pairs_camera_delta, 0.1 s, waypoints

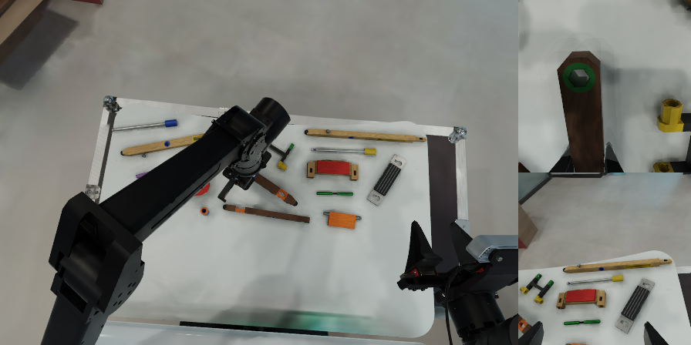R 262 86 516, -9 -78 62, 98 5 21, 63. L -22 -2 742, 1 22 98, 57 -80 17, 18. Camera 759, 0 -22 -98

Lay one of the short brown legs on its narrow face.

R: position x=-26 y=-10 z=+2 rotation rx=-12.9 ry=-7.8 rz=-3.2 grip=-10 | L: position x=+10 y=+4 z=-14 rotation rx=+1.5 ry=+5.4 rz=+4.4 grip=-18
